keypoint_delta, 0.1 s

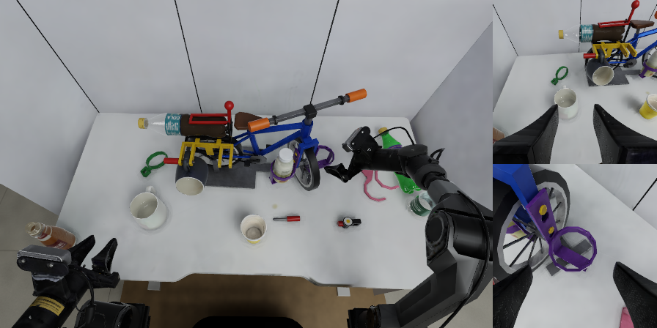R 260 712 420, -54 70 46, 64 -1 77, 95. L -295 558 134, 13 49 86, 99 -1 -14, 40. Camera 850, -1 87 49, 100 1 0

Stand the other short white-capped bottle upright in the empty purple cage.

R507497498497500502507500505 L500500500500500500500500500
